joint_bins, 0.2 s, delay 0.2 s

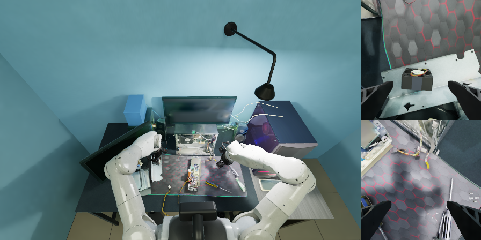R joints -140 47 113 -102 113 39 0, 434 -246 121, 18 11 -98, 56 -83 1, 82. L joints -22 -66 59 -71 -51 12 -53, 504 214 93, 1 -2 -100, -99 14 -1, 82. Camera -50 56 1165, 65 -1 -76, -3 -100 -1

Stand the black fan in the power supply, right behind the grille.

128 127 128 129 129 128 128 255 129 128 128 131 128 126 127 255
